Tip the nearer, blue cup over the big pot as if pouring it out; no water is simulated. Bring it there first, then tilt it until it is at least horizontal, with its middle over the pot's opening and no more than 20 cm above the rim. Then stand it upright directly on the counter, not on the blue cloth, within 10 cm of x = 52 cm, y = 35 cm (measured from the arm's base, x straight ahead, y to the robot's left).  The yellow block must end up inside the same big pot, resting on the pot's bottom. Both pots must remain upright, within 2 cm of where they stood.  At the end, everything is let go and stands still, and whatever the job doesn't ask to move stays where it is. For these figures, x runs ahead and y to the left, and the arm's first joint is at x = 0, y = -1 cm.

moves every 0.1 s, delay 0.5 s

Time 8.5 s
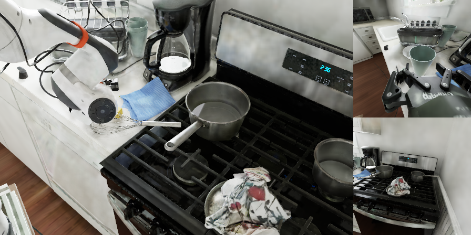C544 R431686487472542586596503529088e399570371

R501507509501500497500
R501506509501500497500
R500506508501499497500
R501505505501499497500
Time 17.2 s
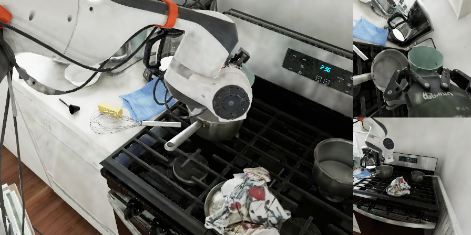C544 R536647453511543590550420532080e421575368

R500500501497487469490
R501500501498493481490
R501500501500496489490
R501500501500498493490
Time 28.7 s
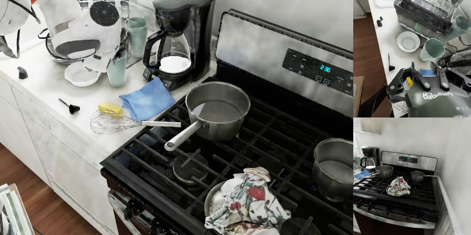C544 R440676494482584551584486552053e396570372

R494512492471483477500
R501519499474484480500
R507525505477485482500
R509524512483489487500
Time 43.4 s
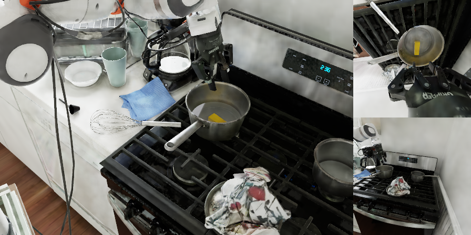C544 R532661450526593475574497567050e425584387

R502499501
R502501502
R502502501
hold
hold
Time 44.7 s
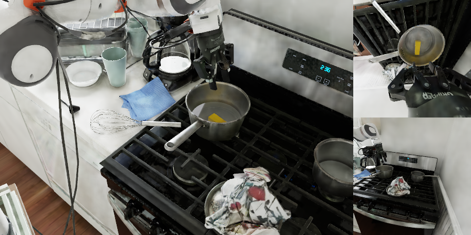C544 R532660450524593474574500568050e426585388

hold
hold
hold
hold
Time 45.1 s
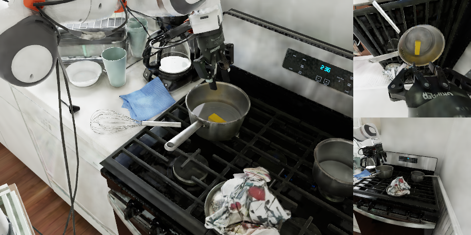C544 R532660450524593474574500568050e426585388

hold
hold
hold
hold
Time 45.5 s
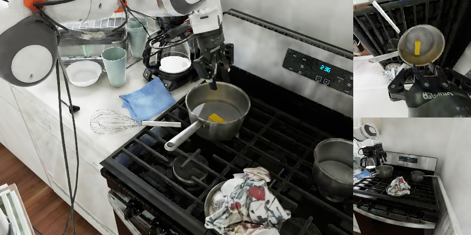C544 R532660450524593474574500568050e426585388

done
